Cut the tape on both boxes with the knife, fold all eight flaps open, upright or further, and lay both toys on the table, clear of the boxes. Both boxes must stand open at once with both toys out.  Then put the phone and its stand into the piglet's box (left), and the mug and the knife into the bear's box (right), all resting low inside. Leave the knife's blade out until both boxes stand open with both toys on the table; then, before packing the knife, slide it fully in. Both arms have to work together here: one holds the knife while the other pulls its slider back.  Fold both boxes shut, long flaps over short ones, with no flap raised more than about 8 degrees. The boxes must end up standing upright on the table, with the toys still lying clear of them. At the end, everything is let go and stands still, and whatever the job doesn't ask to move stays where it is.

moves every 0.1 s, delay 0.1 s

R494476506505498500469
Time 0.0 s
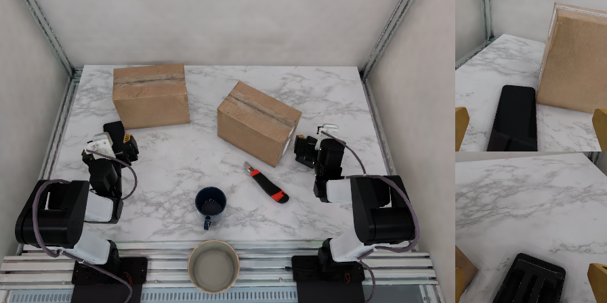C560 R575720394509541591599501490093 L413710382476515596596487526093

R489452512509496499469
R485429518514494499484
R480410525519492499500
R480409523518492498500
R480417519515492497500
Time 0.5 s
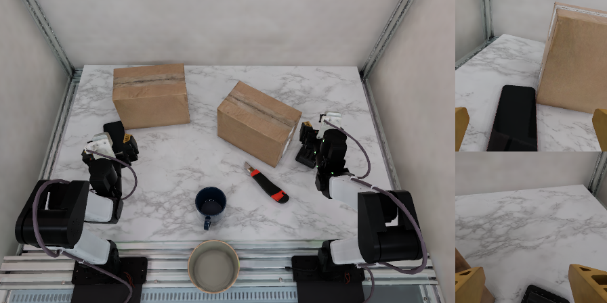C560 R572701399506529596600503494063 L413710382476515596596487526093

R481421511513492497500
R481420506513492497500
R482418496512492496500
R483415490512492496500
R484423482508492494500
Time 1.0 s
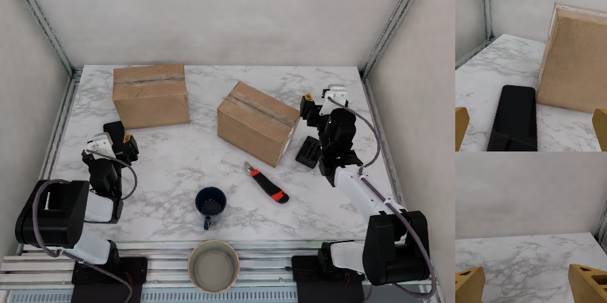C560 R567673403499512599600501501063 L413710382476515596596487526093

R485433477504492493500
R484458473497492492500
R484478470491491491500
R483506471484490489500
R483524473479490488500
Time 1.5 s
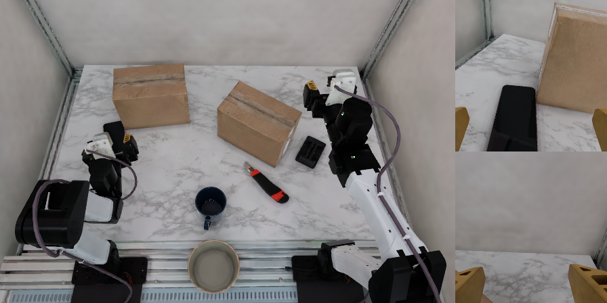C560 R562654395491510599599495509063 L413710382476515596596487526093

R483536476478490489500
R483539478478490490500
R486530481483491492500
R487528482485491493500
R486529484485491494500
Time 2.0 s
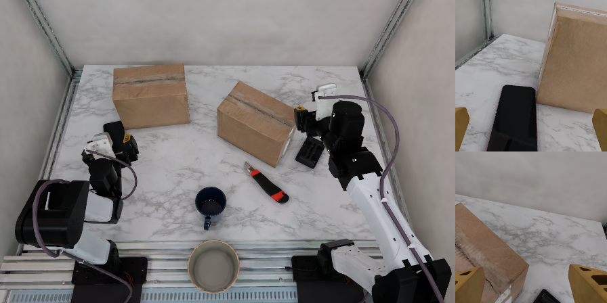C560 R558669387485538591597487521063 L413710382476515596596487526093

R486529485486492494500
R485535484484491494500
R485540484483491494500
R486541483483491494500
R485544481482490494500
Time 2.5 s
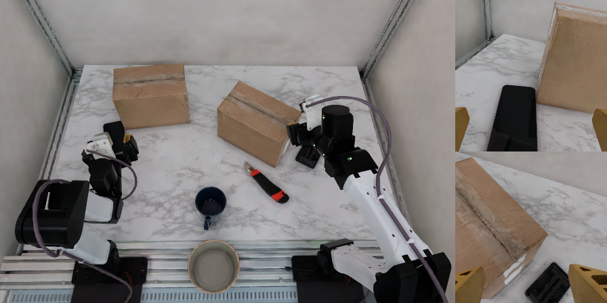C560 R554681382481555581594485532063 L413710382476515596596487526093

R485547478481490493500
R486545478482490494500
R486545476481489494500
R486545475481489494500
R486542475482489494500
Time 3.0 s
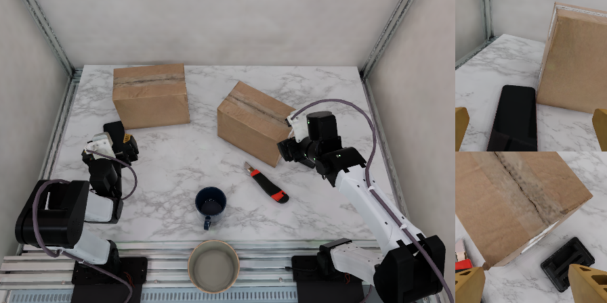C560 R549696376479572566589486544063 L413710382476515596596487526093

R486543472481489494500
R486542469480489494500
R487539471482489495500
R488540468481489495500
R489540466480489494500
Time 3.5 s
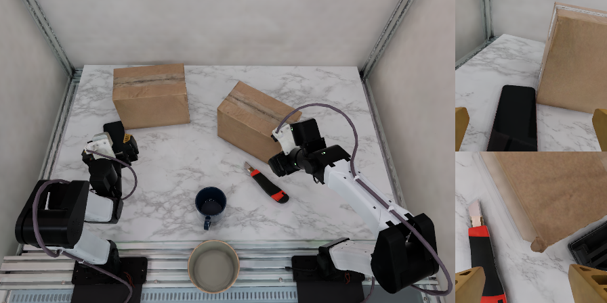C560 R544711368478585547582490556063 L413710382476515596596487526093

R489537466481489495500
R490534467482489495500
R493529470484491496500
R494525473486492496500
R496521475487493497500
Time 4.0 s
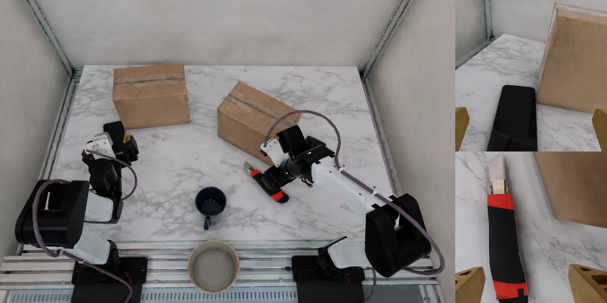C560 R540722360480593529576496565063 L413710382476515596596487526093

R497519477488493497500
R498516478489494497500
R498515479490495497500
R500511481491496498500
R502508486494497498500
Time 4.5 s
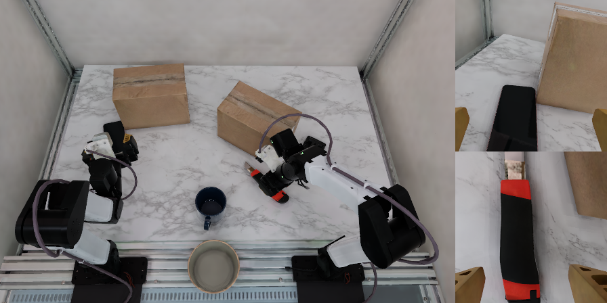C560 R539727356481596522572499569063 L413710382476515596596487526093

R503505490495499499500
R504503493497500499500
R503503494497500499500
R503503493497500499500
R503503493497500499500
R503503493497500499500
R503503493497499499500
R503503493497499499500
R502503493497499499500
R502503493497500499500
R502502493497500499500
R503503494497500499500
R503502494497500499500
R503502494497499499500
R502502493497499499500
R502502493497499499500
R502502493497500499500
R503503493497500499500
R503502494497500499500
R503503494497499499500
R502502494497499499500
R502502493497499499500
R502502493497500499500
R502502493497500499500
R503502494497500499500
R503502494497500499500
R503502494497499499500
R502502493497499499500
R501505493497498499500
R500508492497497499500
R499510491497497499500
R498512492497496500500
R495511494498495500500
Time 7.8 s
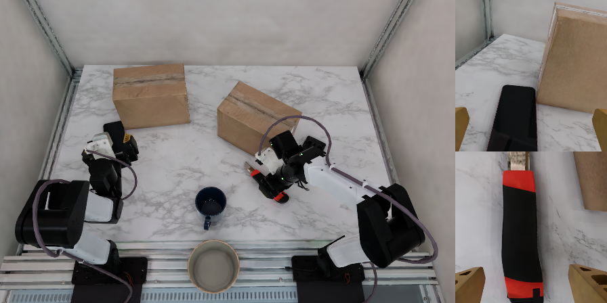C560 R539728355481596520572500569063 L413710382476515596596487526093

R493511495499494501500
R493508496499495501500
R493508496499495501500
R493509496499495501500
R493511495499495501500
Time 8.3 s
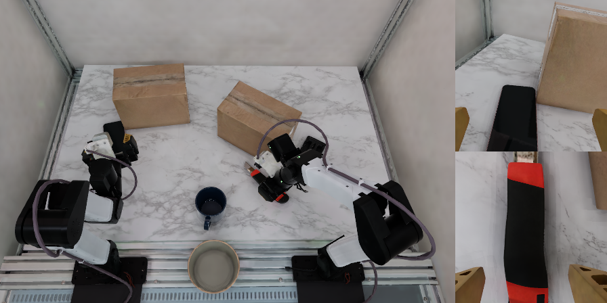C560 R539731354481596519570500571063 L413710382476515596596487526093

R494512495499495502500
R494510496499496502500
R494509497500496502500
R494509498500496501500
R494511498499496501500
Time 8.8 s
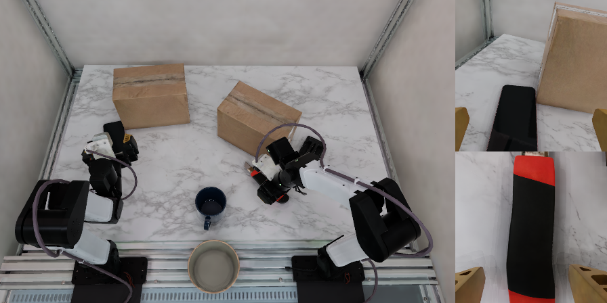C560 R538734353481596518568500573063 L413710382476515596596487526093

R494509498499497501500
R495509498
R495509498
R495511498
R495512498
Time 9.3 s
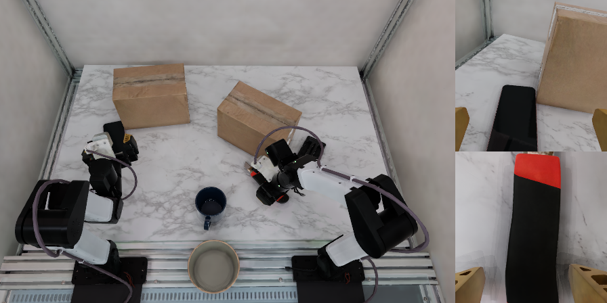C560 R538737353480596518568500573063 L413710382476515596596487526093

R495512498
R495510498
R497513497
R500500500500500500500
R500500500500500500500
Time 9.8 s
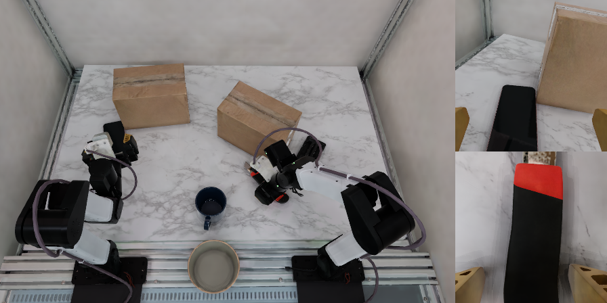C560 R536739355478596520568500574063 L413710382476515596596487526093

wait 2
R501504499
R501507499
R501507499
R500500500
R500500500500500500500
hold
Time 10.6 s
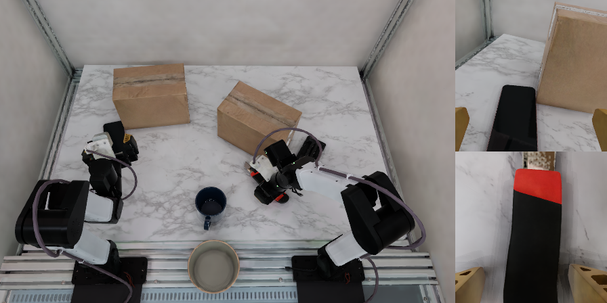C560 R536739355478595521568500574063 L413710382476515596596487526093

hold
R500500500500500500460
R500500500500500500460
R500500500500500500460
R500500500500500500465
R500500500500500500464
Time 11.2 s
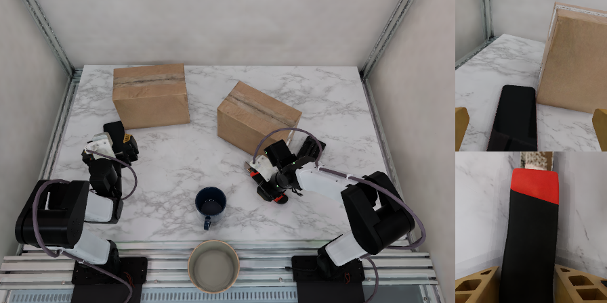C560 R536739355478595521568500574037 L413710382476515596596487526093

R500500500500500500464
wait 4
R501493499
R501486499
R501481499
R500475500
R512472501501494501490
R525472502502489501490
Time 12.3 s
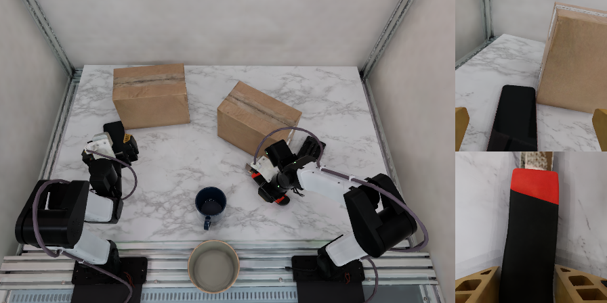C560 R537737353479596519567500574037 L413710382476515596596487526093

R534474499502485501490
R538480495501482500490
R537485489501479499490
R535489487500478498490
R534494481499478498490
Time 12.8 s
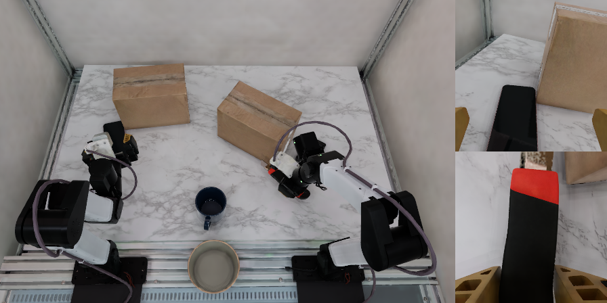C560 R552731356478596520559497581037 L413710382476515596596487526093

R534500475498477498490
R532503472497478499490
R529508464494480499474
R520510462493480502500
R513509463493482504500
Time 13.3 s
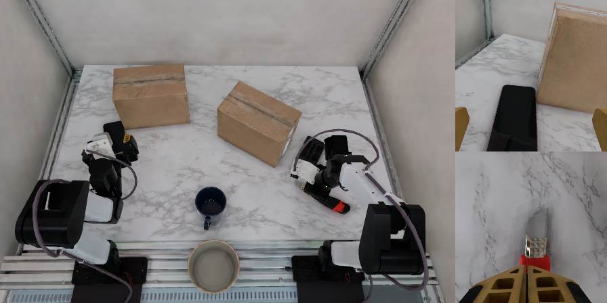C560 R568732351479597516542494590000 L413710382476515596596487526093

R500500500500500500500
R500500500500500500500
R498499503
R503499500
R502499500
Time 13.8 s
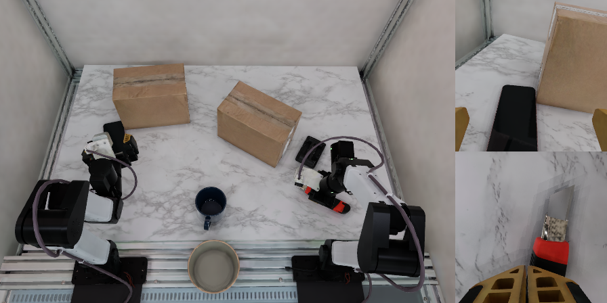C560 R570734348478597512537497593000 L413710382476515596596487526093

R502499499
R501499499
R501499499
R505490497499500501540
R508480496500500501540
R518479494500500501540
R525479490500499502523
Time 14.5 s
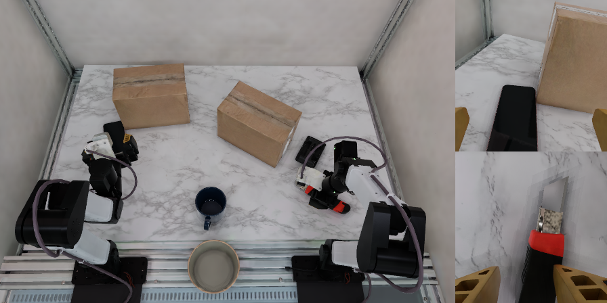C560 R573733348479597513538496592043 L413710382476515596596487526093

R529484485499498502515
R528487481498496503500
R514488486494514506500
R503488491491532509500
R494490495488548512500
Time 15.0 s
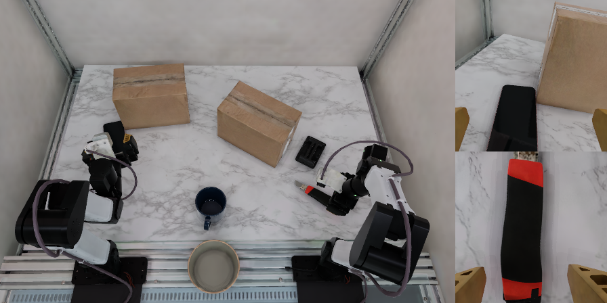C560 R586730345481597514548497588061 L413710382476515596596487526093

R493491496486560513500
R493491497485566514500
R494491497484569514500
R494491497484570514500
R494491497484571514500
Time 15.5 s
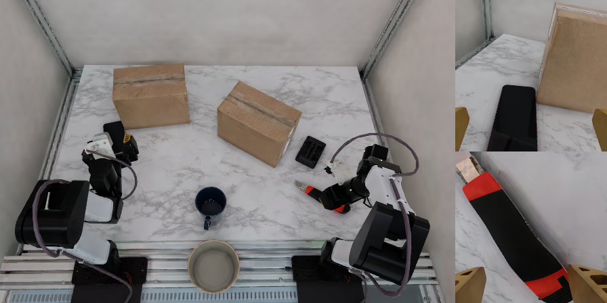C560 R585730344481597514592513537061 L413710382476515596596487526093

R494491498484572514500
R495491498484572514500
R495491498483573513500
R496491498483573513500
R496491498483572513500
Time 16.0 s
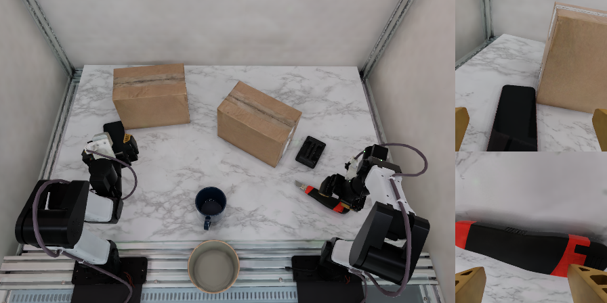C560 R584729345480597513586524454061 L413710382476515596596487526093

R496491499484572513500
R497491499484572513500
R497492499483572513500
R498492499483572512500
R498492498483573512500
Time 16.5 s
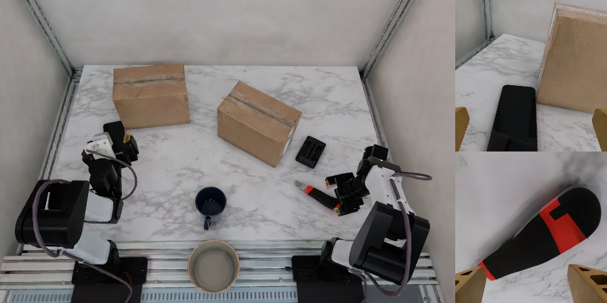C560 R584729345480597513519517403061 L413710382476515596596487526093

R498492498483573512500
R498492498483573512500
R501480497488551502500
R504468495492529492500
R504474499493509487500
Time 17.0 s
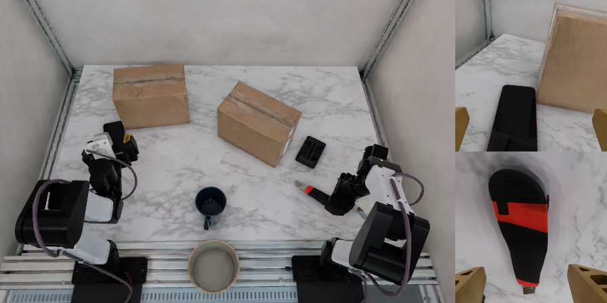C560 R584728346481597513446501416061 L413710382476515596596487526093

R502487499491499485500
R502504492488497488500
R503510488488497490500
R505509489490498492500
R504508489491498493500
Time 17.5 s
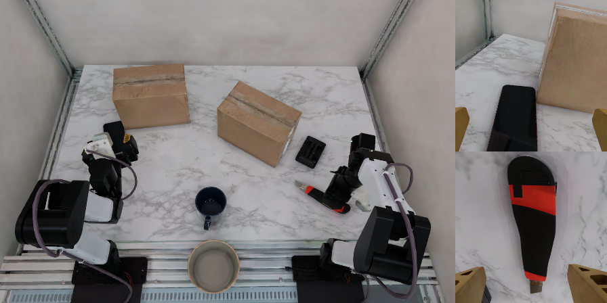C560 R584725348494599509448504415061 L413710382476515596596487526093

R503510490492498494500
R503510490493498494500
R503508491494499494500
R502505490494500496500
R502501491495500498500
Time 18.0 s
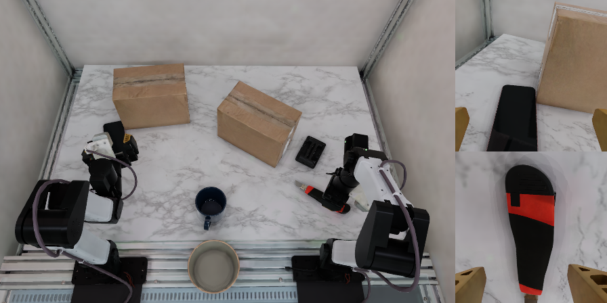C560 R584728348499600504451503413061 L413710382476515596596487526093

R502500491496501499500
R502500491496500499500
R502500491496500499500
R501500491496500499500
R501500491495500499500
R501500491495500499500
R501500491496500499500
R501500491496500499500
R501500491496500499500
R501500491496500499500
R501500491495501499500
R501500491496500499500
R501500491496500499500
R501500491496500499500
R501500491496500499500
R501500491496500499500
R501500491496500499500
R501500491496500499500
R501500491496501499500
R501500492496501499500
R501500494497500499500
R501500495
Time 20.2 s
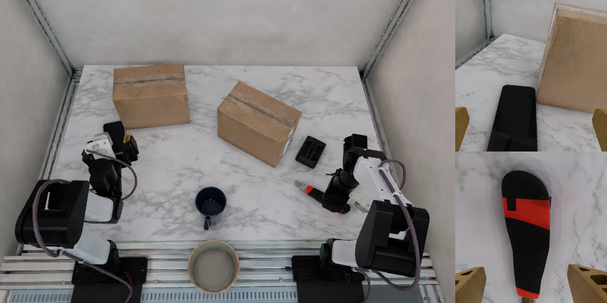C560 R584728346500600502451502413061 L413710382476515596596487526093

R500500496
R500500497
R500500497
R501503497
R501506498
R502509499
R502511500
R503512502
R503511506501499500500
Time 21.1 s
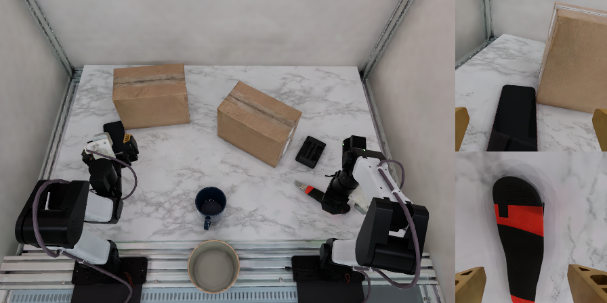C560 R584730345500600499451499413061 L413710382476515596596487526093

R504509507
R504510507
R503510506
R503512506
R503512507
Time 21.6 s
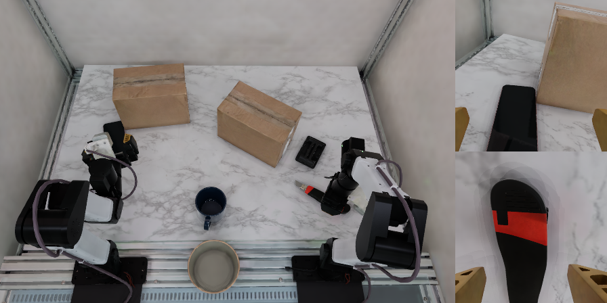C560 R585733345500600498452498412061 L413710382476515596596487526093

R503512507
R503512506
R503512506
R502510505
R502510506
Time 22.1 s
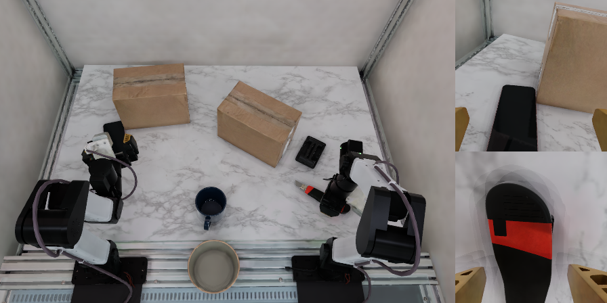C560 R585736345500600498452498412061 L413710382476515596596487526093

R502510506
R502512505
R502510505
R502509505
R500500500500500500500
